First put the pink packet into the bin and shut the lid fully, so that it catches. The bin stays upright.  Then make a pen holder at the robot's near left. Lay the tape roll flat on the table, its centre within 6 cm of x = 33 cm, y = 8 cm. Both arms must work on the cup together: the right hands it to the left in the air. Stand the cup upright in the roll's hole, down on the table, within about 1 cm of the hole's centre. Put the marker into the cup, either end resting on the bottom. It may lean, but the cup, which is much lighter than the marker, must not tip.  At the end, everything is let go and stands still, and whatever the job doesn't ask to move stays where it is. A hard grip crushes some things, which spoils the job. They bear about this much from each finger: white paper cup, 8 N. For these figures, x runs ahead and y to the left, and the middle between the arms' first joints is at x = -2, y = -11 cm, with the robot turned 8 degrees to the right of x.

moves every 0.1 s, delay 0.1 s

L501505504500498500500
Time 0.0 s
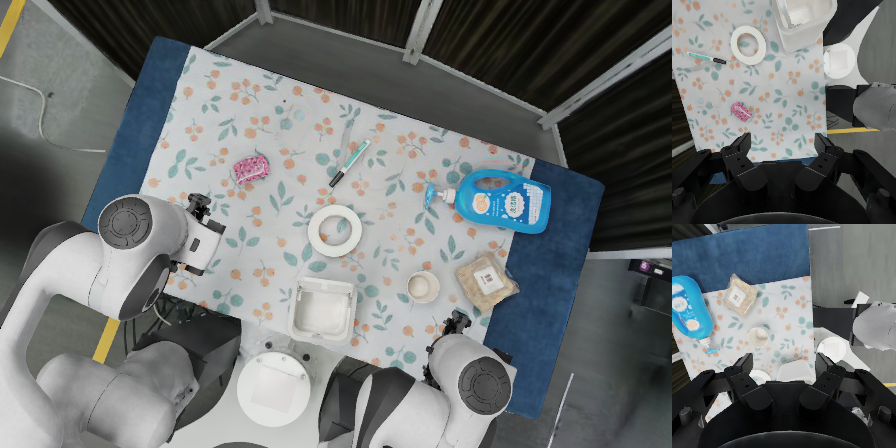C584 R548768219501600503458503410085e496686110 L434768271502600503457504410085e383687161

L502510508500496500500
L506524518499492500500
L509533525499489500500
L512544534499486500500
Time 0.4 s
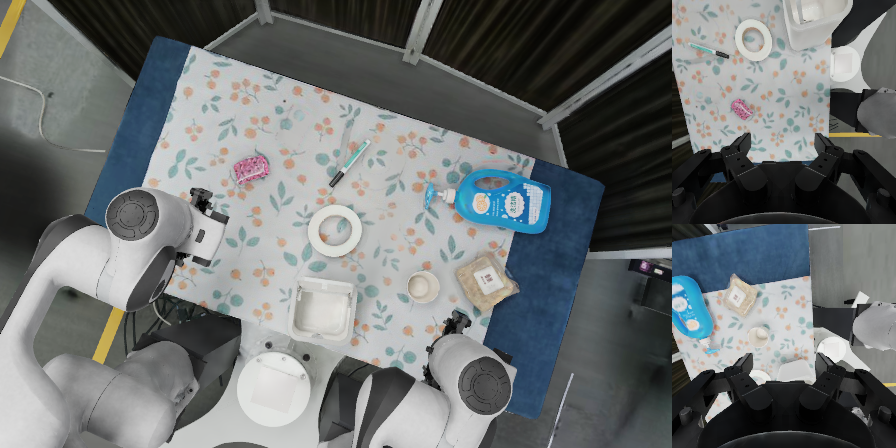C584 R548768219501600503458503410085e496686110 L435774275502600503465503406085e386684167

L513548538500484500500
L513550541499483500500
L513550540499482500500
L513548541499482500500
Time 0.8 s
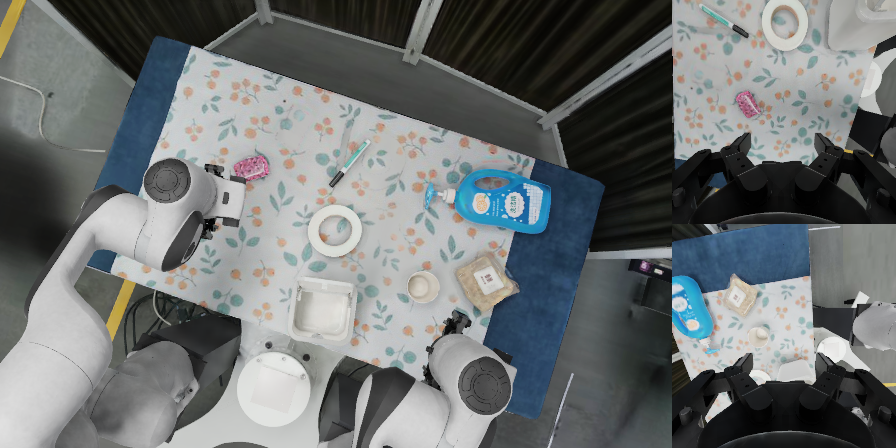C584 R548768219501600503458503410085e496686110 L440794290501600502488502401085e398679190

L513549540500483501500
L513550540499483501500
L513550540499483501500
L511543536499485500500
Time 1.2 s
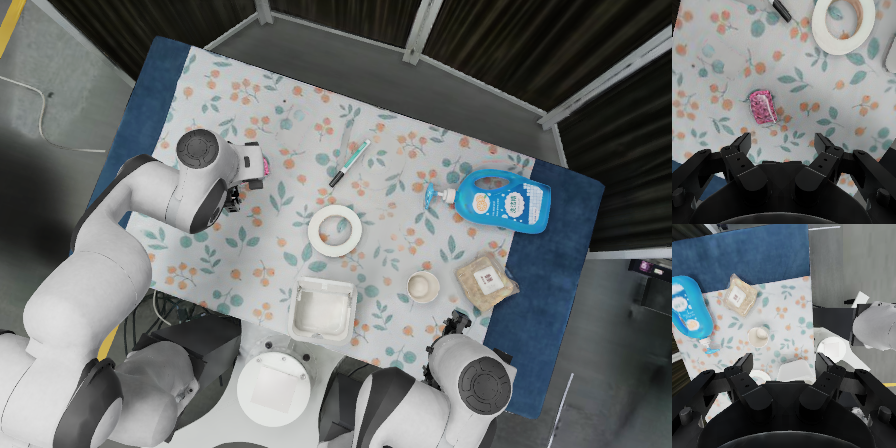C584 R548768219501600503458503410085e496686110 L445815305501600501514500401085e407682217

L509537532500487500500
L506523521500491500500
L505515513500495501500
L502505505
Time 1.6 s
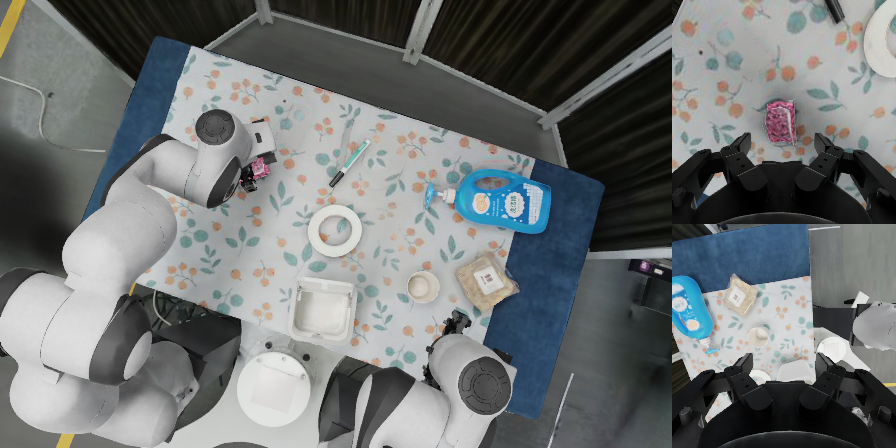C584 R548768219501600503458503410085e496686110 L448828316501600500530500405085e412690234

L500502502
hold
hold
hold
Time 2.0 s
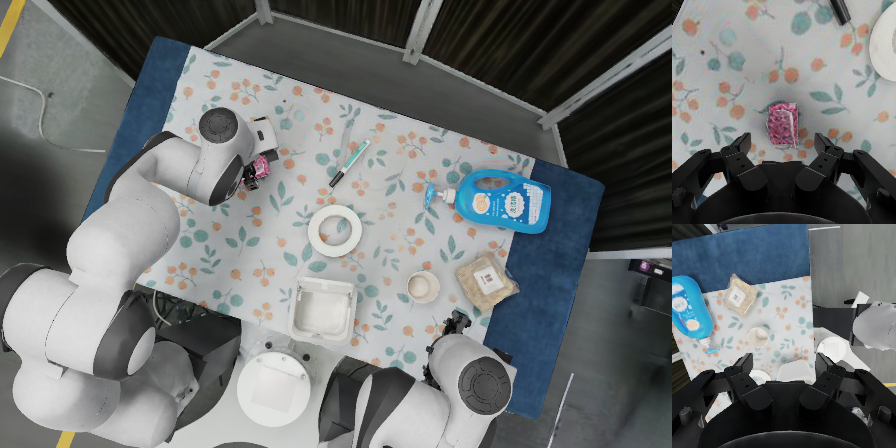C584 R548768219501600503458503410085e496686110 L448829317500600500531500405085e413691236

hold
L500505500500499500500
L500509500500498500500
L500520501500497500500
L500527502500496500500
L501528502
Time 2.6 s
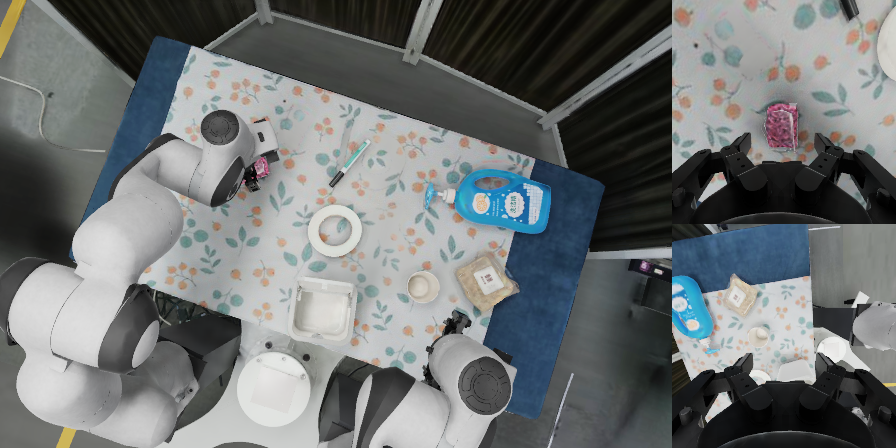C584 R548768219501600503458503410085e496686110 L448834317500600499535499406085e414693238

L501524502
L501515502
L500511502
L500505502501500500460
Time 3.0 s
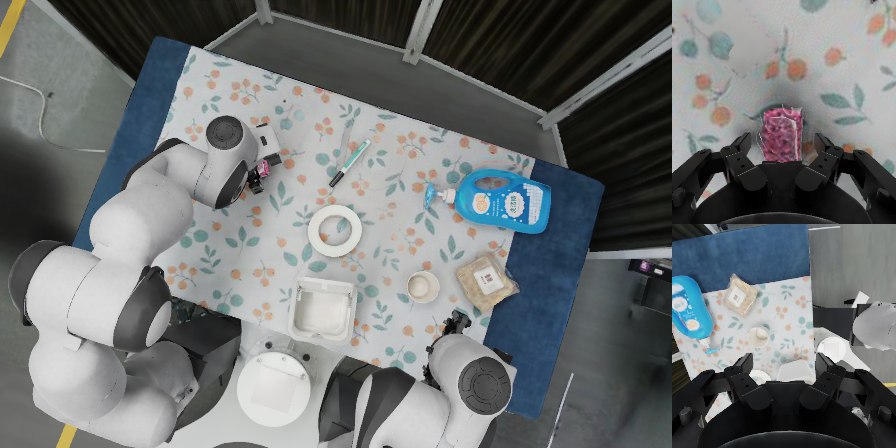C584 R548768219501600503458503410085e496686110 L448844317500600499536499407085e416697244

L500502501501500500460
L500500500501500500460
L500500500500500500460
L500500500500500500460
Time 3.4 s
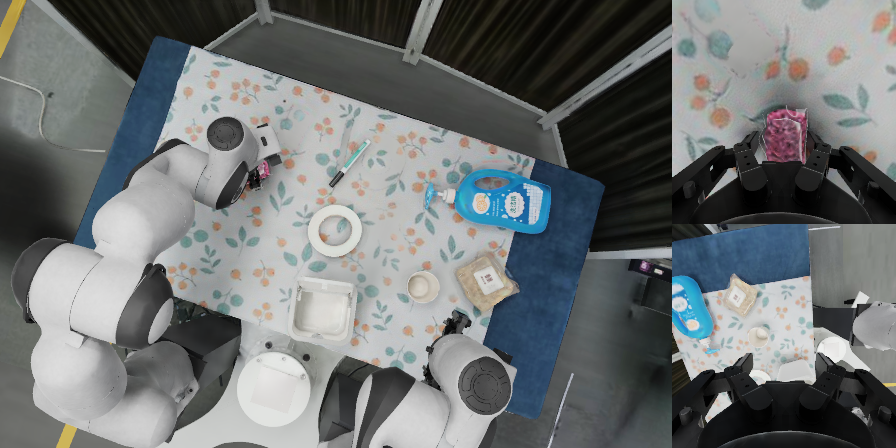C584 R548768219501600503458503410085e496686110 L448844317500600500536500407059e417698244

L500500500500500500460
L500500500500500500460
L500493500500500500460
L500486500
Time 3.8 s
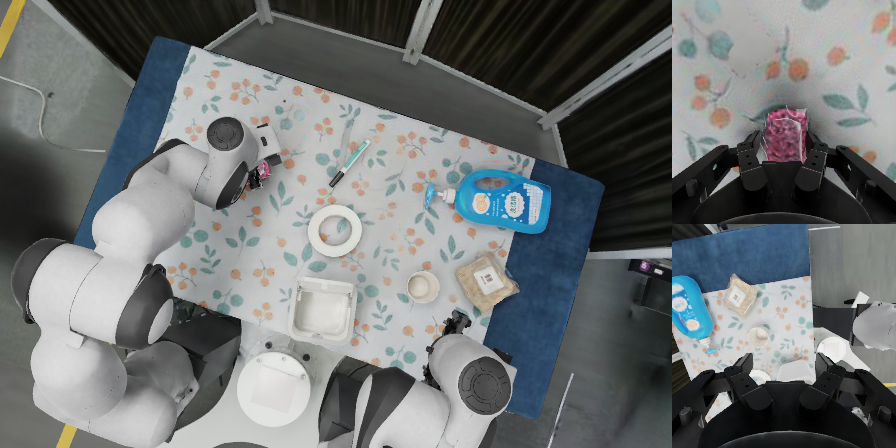C584 R548768219501600503458503410085e496686110 L448844317500600500536500407059e416696242

R494499501499503501460 L500465495500501499490
R489497502499506503460 L501451490500502497490
R474493505497512507463 L504444471500505491490
R464490508495517510473 L505448457499509486490
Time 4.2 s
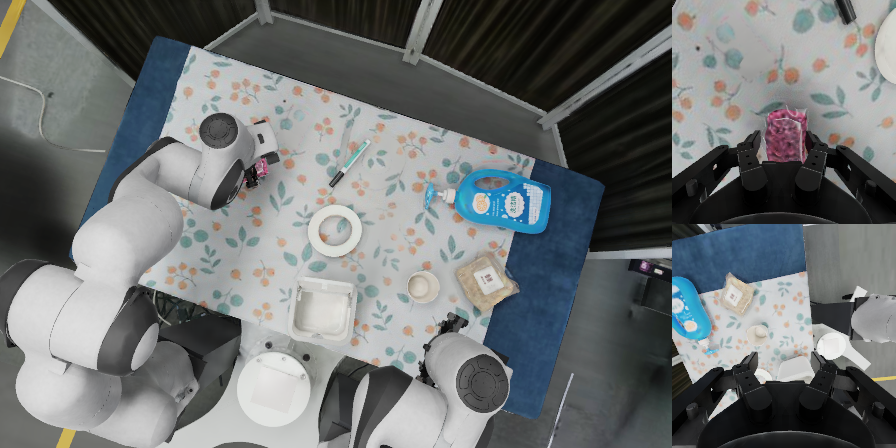C584 R544767219498600502451501413067e496686110 L449829315503600501533500406059e413690234

R453488511493522513483 L506455445500511483490
R449487513493525514493 L507455445500511482490
R447486512494526514500 L509455444501512482490
R447486511494525514500 L508455445501512482490
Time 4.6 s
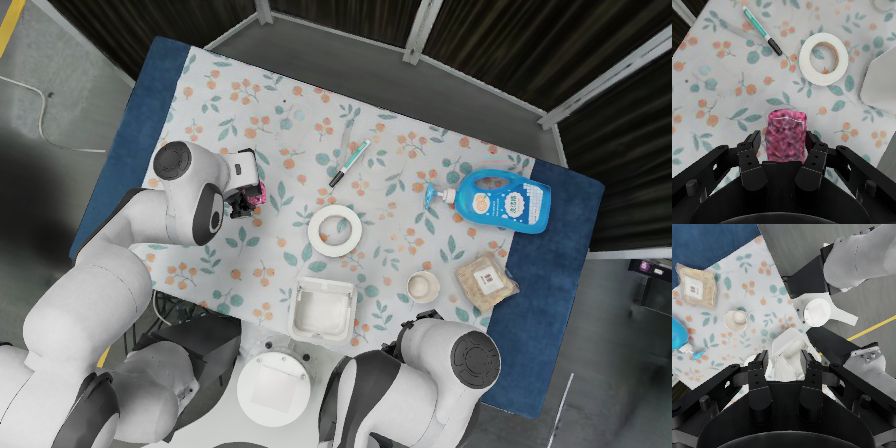C584 R525762223479598497427483434045e496685114 L452810294526597499517494402059e405680207

R447486511494525514500 L507455446501511482490
R448486511493526514500 L507455445500512482490
R447486512493526514500 L507454445500512482490
R446486511494526514500 L507454446500512482490
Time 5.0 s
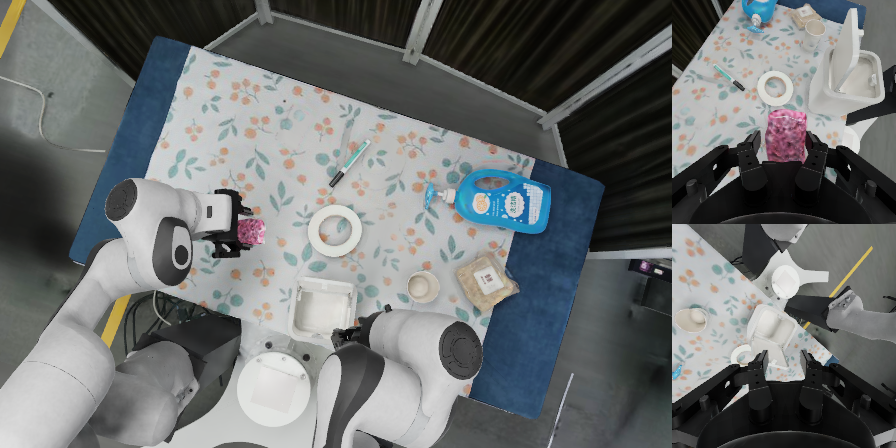C584 R503756228459591500413461468045e495685114 L455791272548587493498493400059e395680177

R447486511494526514500 L507455446501511482490
R447487511494526514500 L507456446501511482490
R452489511495523512500 L507460450501510484490
R458491510496520510500 L505464456500509486490
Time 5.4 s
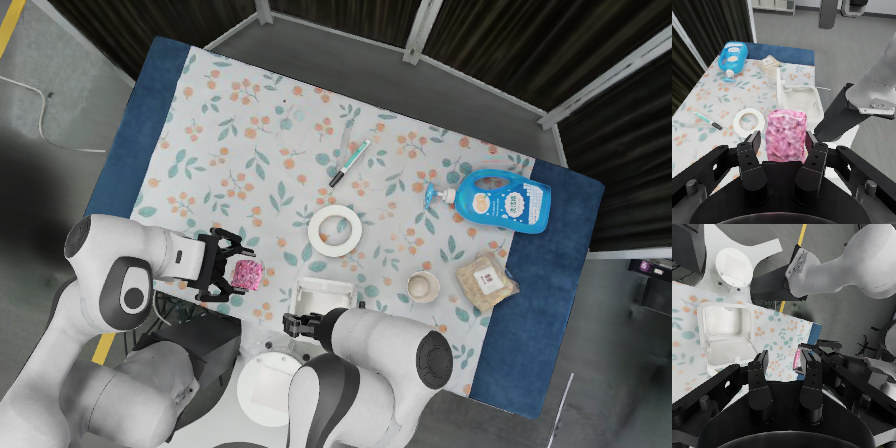C584 R482750233443582511418443505045e492688110 L459772250566573484480497402059e381692152

R472494506497514507500 L504476471500506491490
R482496504498509505500 L503485481500504494490e497516483
R494499502499504503500 L502495494500502497490e504505493
R498499501 L500498498
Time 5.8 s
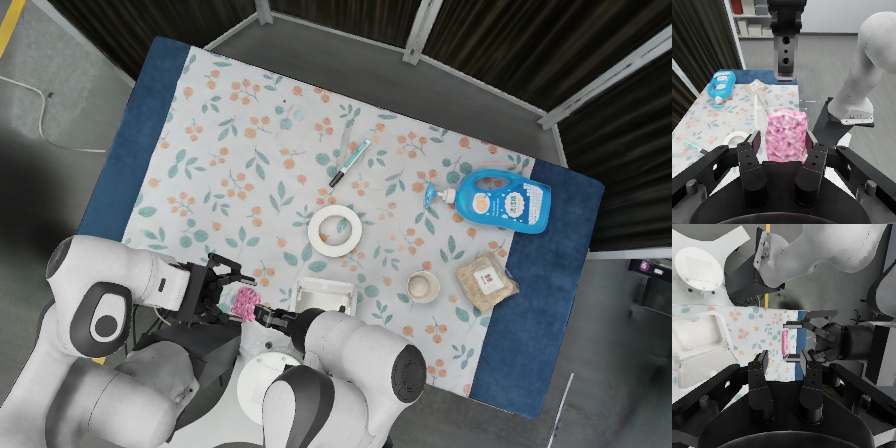C584 R471748236439577518426436522045e489690106 L460763239573565478471500404059e375702141

hold
hold
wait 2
R496504501
R493508502
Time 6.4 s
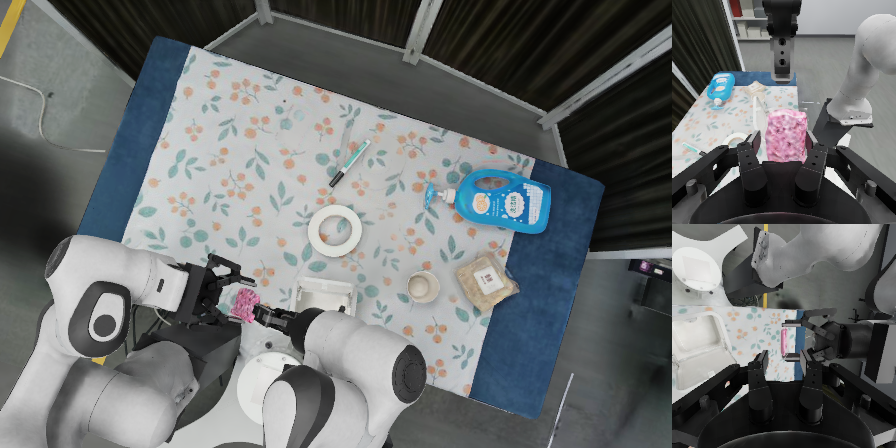C584 R471748236438576519427435522045e489690106 L460763239574564478471500404059e376702141

R487516504
R484521506
R486518505
R490512504
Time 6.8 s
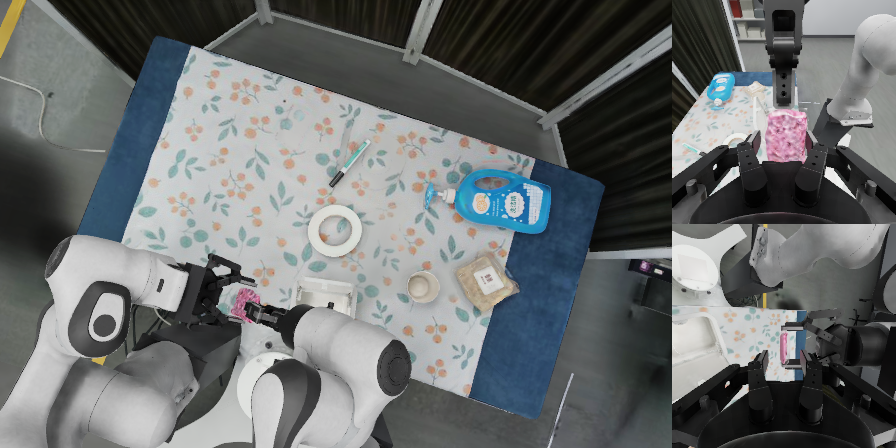C584 R466754237438576518427435522045e490689107 L460763239574564478471500404059e376702141

R496504502500500500460
R498502501500500500460
R499501501500500500460
R499501501500500500468
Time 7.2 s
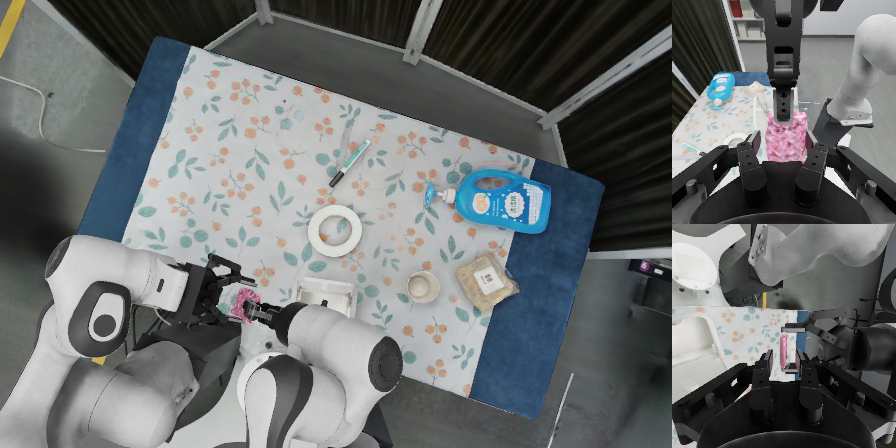C584 R464756237438576519427435522022e490689108 L460763239574564478471500404059e376702140

R499501501500500500478
R498500501500500500488
R498499500500500500491
R498500500500500500491
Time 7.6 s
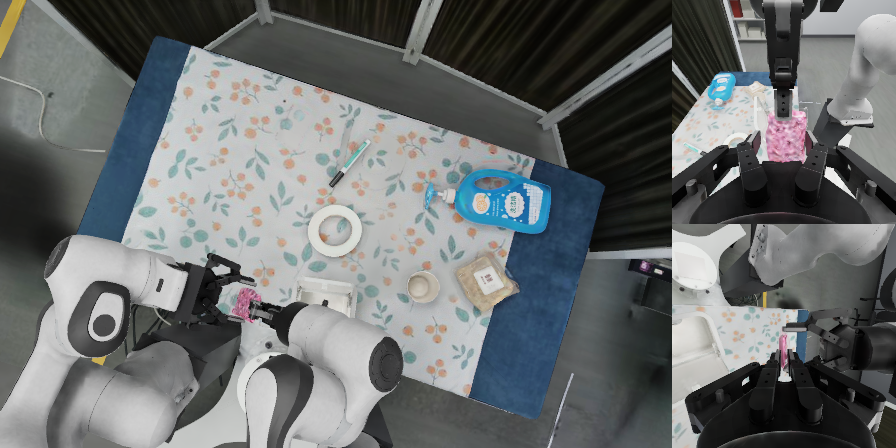C584 R465756238438577519427436522009e490689108 L460763239574564478471500404059e376702140

R498500500500500500491
R498499500
R498499500
R498499501
R498499501
R498499501
R498499501
R498499501 L500500500500500500521
R498499501 L500499500500500500521
R498499501 L495495502500500500521
L489491505500499500515
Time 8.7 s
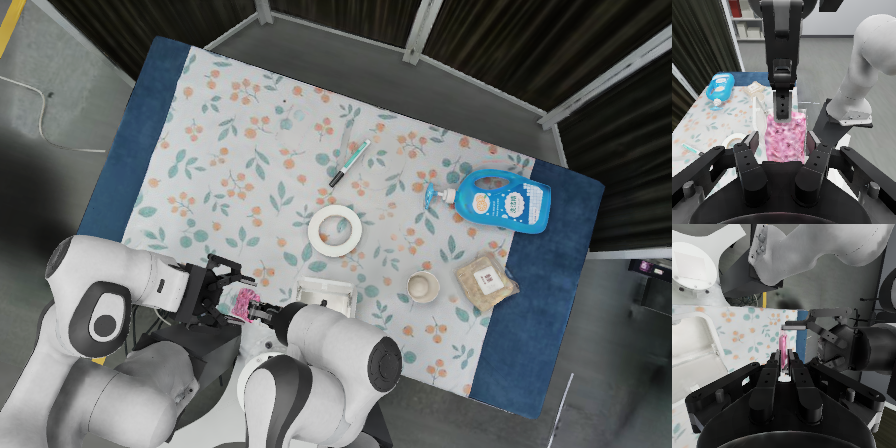C584 R464756238438576519427436522009e490689108 L460763238574564477470500404069e376702141

R507497498499499498491 L478495521503499506507
R513493497499499496491 L474502533504499512500
R529482492497497490491 L482521548506500520500e532461538
R541476488496496484491 L492537555507500524500e537456551
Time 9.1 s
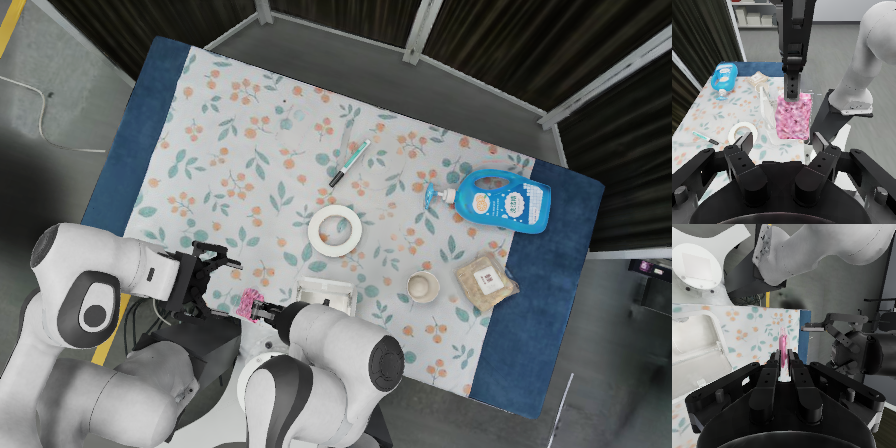C584 R469753237443581517422441521009e489689108 L452764249563575481471500404080e382695148

R550489485495495477491 L498547557508500526500
R550507486494494473491 L496543558508499525500
R537542489493494473491 L494541558509499526500
R523558494494495476491 L495542557508499526500
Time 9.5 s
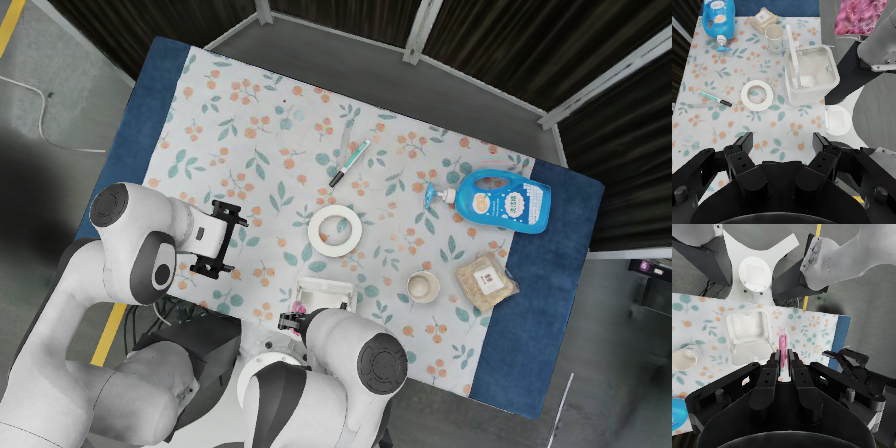C584 R486753232470595508407469518009e486690109 L453780268536593489471500404080e394683168

R513568497496495479491 L495539552507500523500
R512564498497496481491 L494533547506500520500
R507551499498498489491 L493521534505499514500
R504545501499499495491 L495513522503499509500
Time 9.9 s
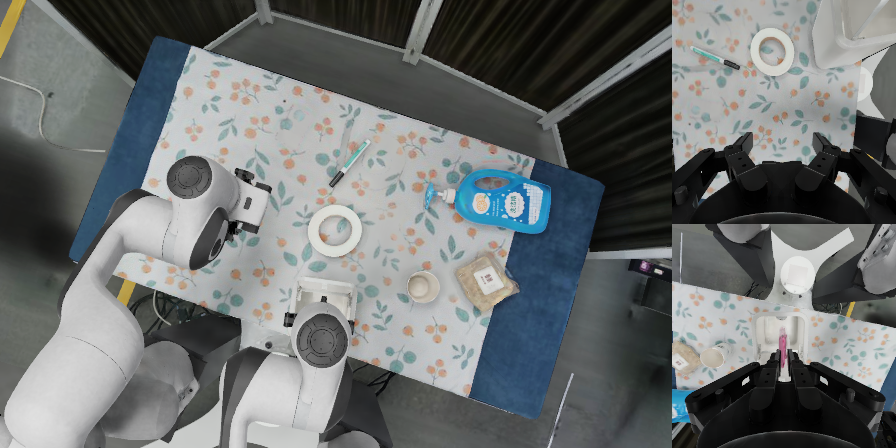C584 R492779230497600500401497512009e482689113 L452795287506600498471500404080e405678190

R503542501 L495505510502500504500
R502543501 L495501506
R501545500 L495500504
R501546501 L495500504
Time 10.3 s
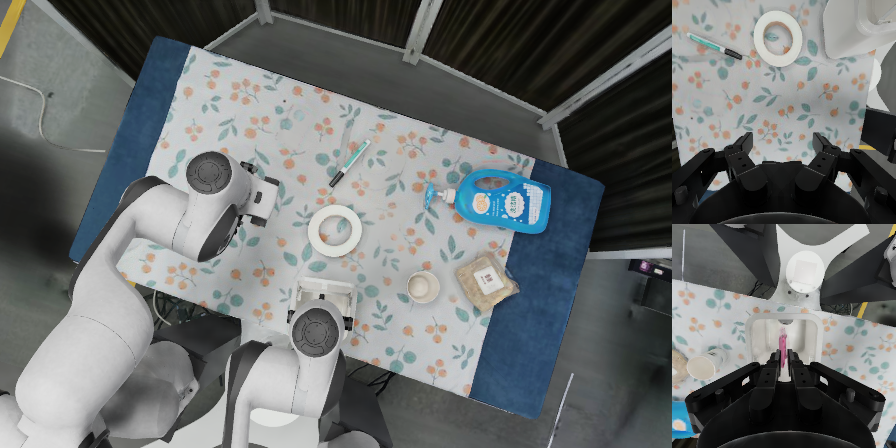C584 R492797230500600500401500512009e483686122 L452797290500600500470500404080e406678195

R501546501 L495500504
R501546501 L495500503
R501533501 L495500503
R501522501 L495500503
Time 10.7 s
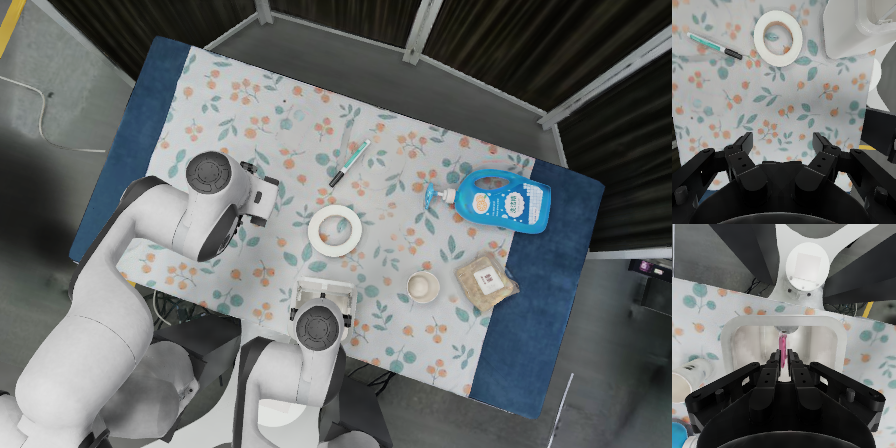C584 R492815230499600500401499512009e488682135 L452797290500600500470500404080e406678195

R501507501500500499515 L495500503
R501503500500500499515 L495500503
R502500500500500500515 L496500503
R502500500500500500513 L498500502
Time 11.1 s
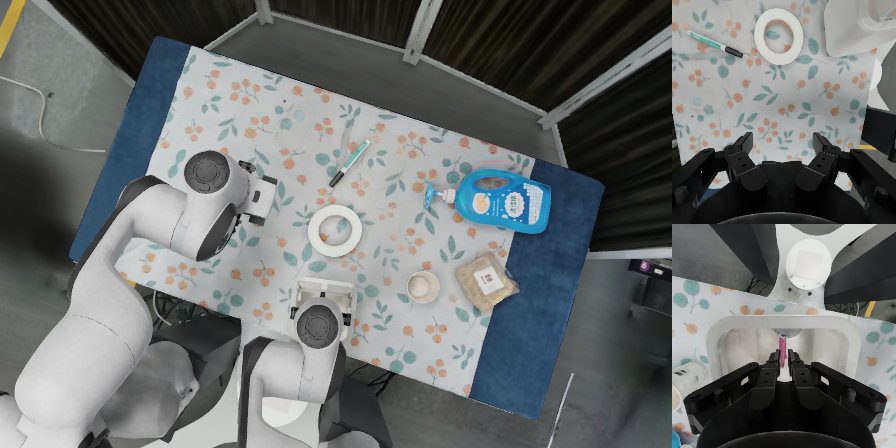C584 R492819230500600500401500512021e490681141 L451797290500600500471500404080e406678195

L499500501
hold
hold
hold
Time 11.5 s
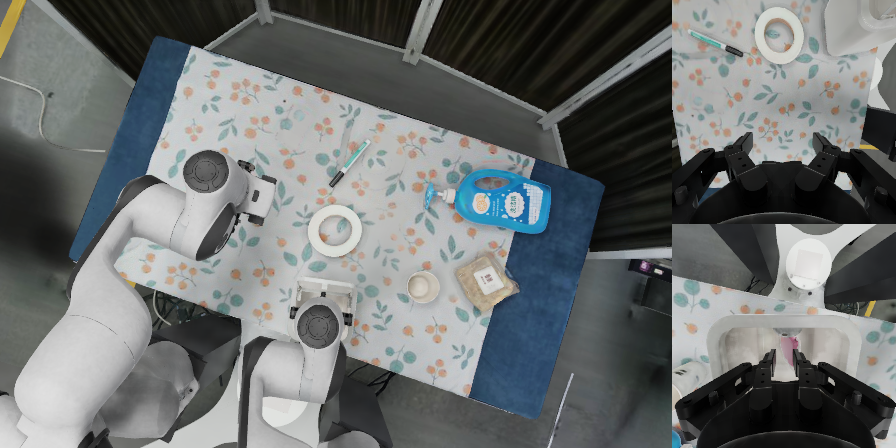C584 R492819231500600500401499512024e490681141 L451797291500600500471500404080e406678195

hold
R500493499
R500485499
R499465499
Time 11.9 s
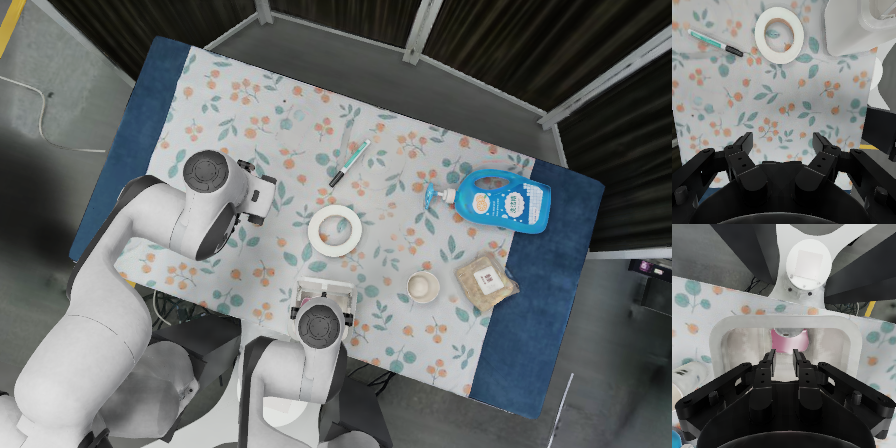C584 R493816230499600500401499512024e489682137 L451797291500600500471500404080e406678195

R499451498
R499437501500500500476
R500433504500500500476
R503435514499500500479
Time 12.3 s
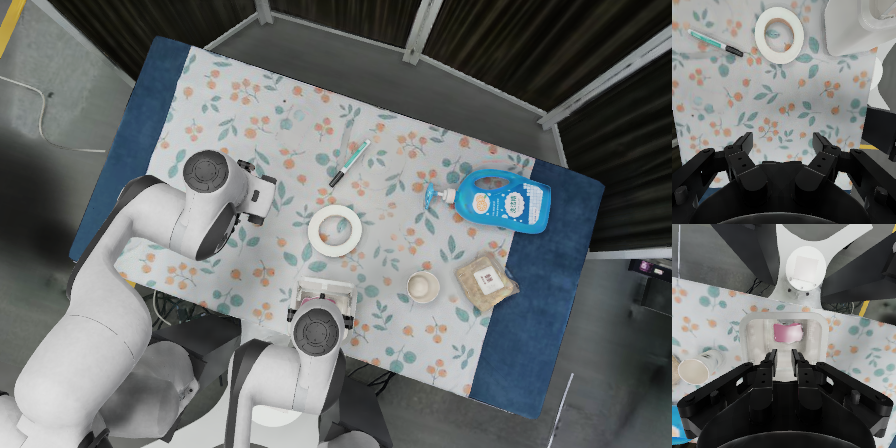C584 R492797231500600501401500512016e483685123 L451797291500600500471500404080e406678195

R504438522499500500489
R507461544
R508482560
R506517552
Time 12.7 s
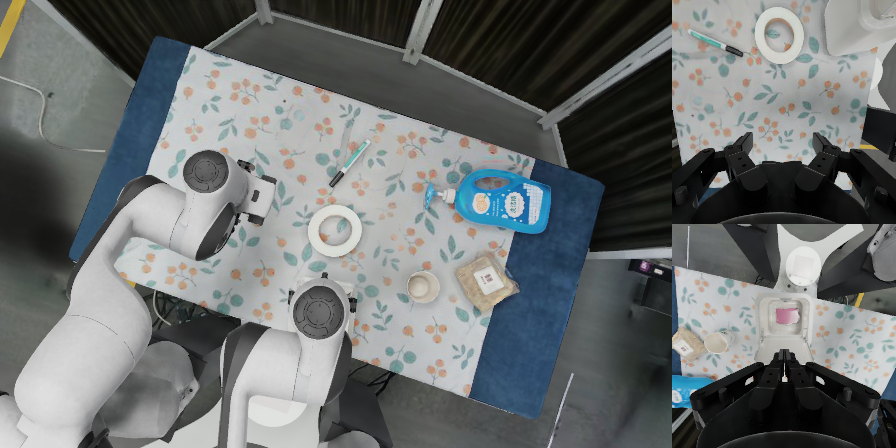C584 R495776247499600501401499512002e485684128 L451797291500600500471500404080e406678195

R504533534
R500531509
R498521503
R501507500
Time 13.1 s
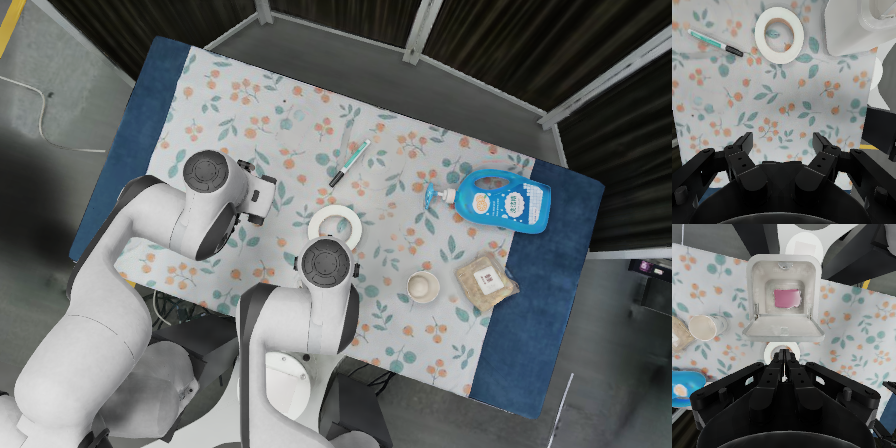C584 R496787255499600500401499512002e492680144 L451797291500600500471500404080e406678195

R501503501
hold
hold
hold
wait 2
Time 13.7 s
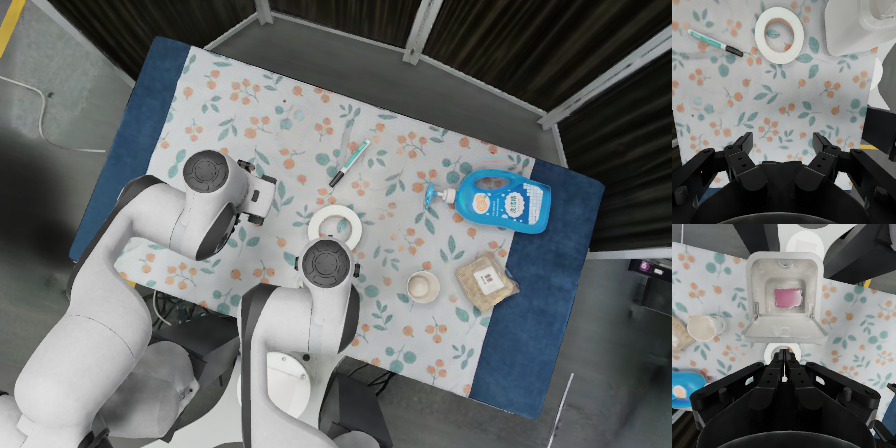C584 R496787256499600500401499512002e493680144 L451797291500600500471500404080e406678195

hold
hold
R499500493
R498500486
R495500471500501500499
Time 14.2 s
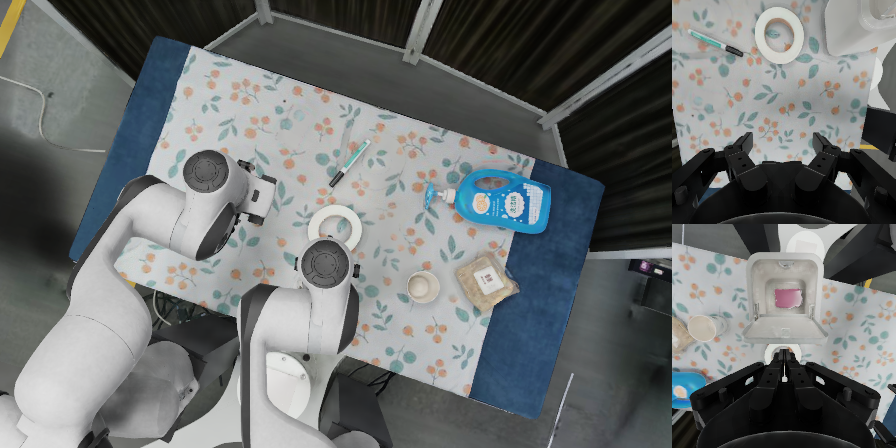C584 R496788255500600500401500512002e492681142 L451797291500600500471500404080e406678196

R494500462
R494504457
R494507459
R495516463
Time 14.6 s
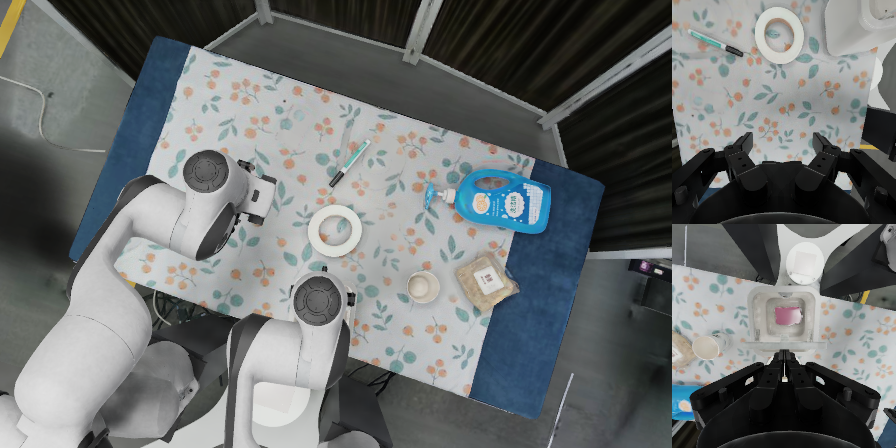C584 R494789240501600500401501513002e485684129 L451797291500600500471500404080e406678196

R495522466
R496528473
R497530479
R498525489
